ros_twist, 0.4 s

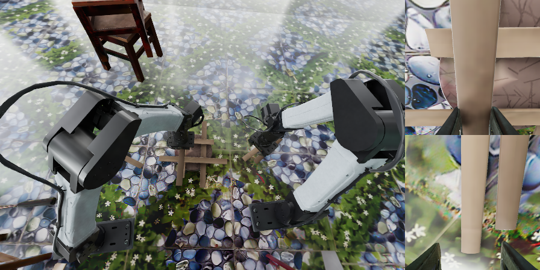R 260 -305 65, -2 2 -100, -84 -55 1, 50. L 291 27 84, -2 0 -100, -14 -99 0, 24. Camera 55 0 724, 40 -9 -91, -11 -99 5

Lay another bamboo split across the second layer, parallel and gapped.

right_twist: {linear: {x: 0.001, y: -0.001, z: 0.001}, angular: {x: 0.00, y: 0.01, z: 0.00}}
right_gripper: {position: 0.050}
left_twist: {linear: {x: 0.000, y: 0.001, z: 0.000}, angular: {x: 0.00, y: 0.00, z: 0.00}}
left_gripper: {position: 0.000}
